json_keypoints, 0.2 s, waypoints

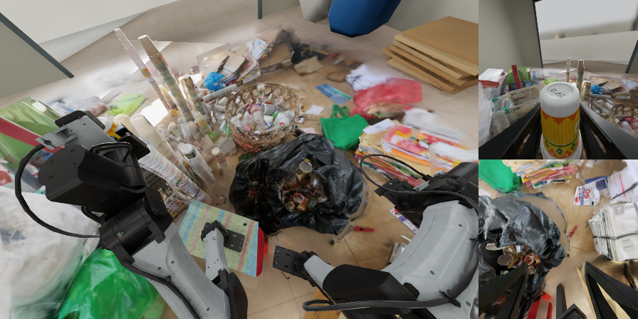R 273 -387 450, 28 -26 -92, -67 -74 0, 81. L 161 388 755, 59 81 3, 81 -59 0, 51. Camera 56 0 966, 43 26 -87, 29 -95 -14
{"right": {"points": [238.7, -355.7, 560.2, 306.5, -349.6, 449.3, 239.1, -424.4, 449.7]}, "left": {"points": [90.8, 291.4, 751.5, 190.1, 367.5, 754.7, 132.8, 409.3, 755.0]}}

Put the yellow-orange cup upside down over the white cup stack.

{"right": {"points": [238.6, -355.9, 560.3, 306.7, -349.3, 449.5, 238.8, -424.7, 449.7]}, "left": {"points": [92.2, 293.8, 723.7, 188.4, 371.6, 725.8, 140.0, 407.9, 726.1]}}
